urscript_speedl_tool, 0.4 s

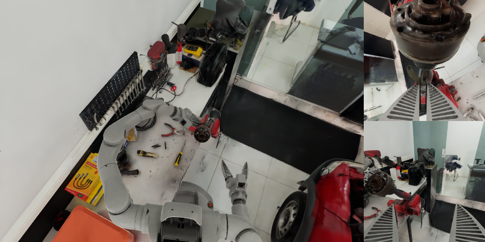R 314 1173 422, 10 35 93, 99 -1 -10, 119. L 133 1243 712, 67 73 12, -61 64 -46, 11. Camera 1562, 2 86 50, 100 -2 0

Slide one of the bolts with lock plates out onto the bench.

speedl(in_tool([0.000, 0.000, 0.000, 0.00, 0.00, 0.00]), a=5) # right
rq_move(2) # right
speedl(in_tool([-0.071, 0.121, -0.028, -0.06, -0.21, -0.03]), a=5) # left
rq_move(254) # left
